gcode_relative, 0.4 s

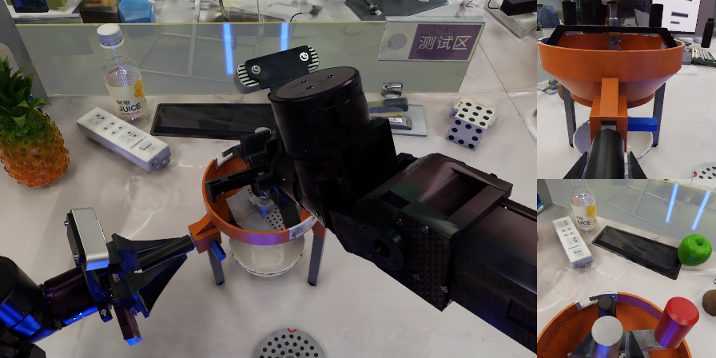R 419 -29 255, 81 33 -48, 38 -93 0, 17. L 363 86 126, 47 -88 4, -88 -47 -1, 20. Camera 71 -26 604, 65 -1 -76, -1 -100 0

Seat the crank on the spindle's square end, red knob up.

T1 G91 G1 X-3.7 Y1.3 Z-0.9 A0.0 B0.0 C0.0 S0.0
T2 G91 G1 X0.0 Y0.0 Z0.0 A0.0 B0.0 C0.0 S0.0
